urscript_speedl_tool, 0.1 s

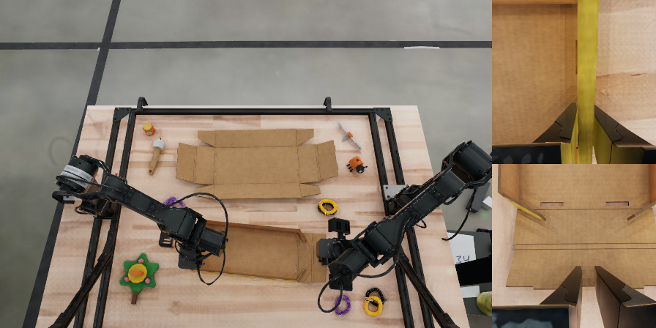R 215 987 149, -40 92 3, 9 0 100, 9. L -161 1023 193, 1 100 -1, -100 1 10, 8. Camera 1047, -1 91 41, 100 1 0

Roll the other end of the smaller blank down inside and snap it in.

speedl(in_tool([-0.008, 0.009, -0.015, 0.03, 0.08, -0.01]), a=5) # right
rq_move(227) # right
speedl(in_tool([0.000, 0.000, 0.000, 0.00, 0.00, 0.00]), a=5) # left
rq_move(255) # left
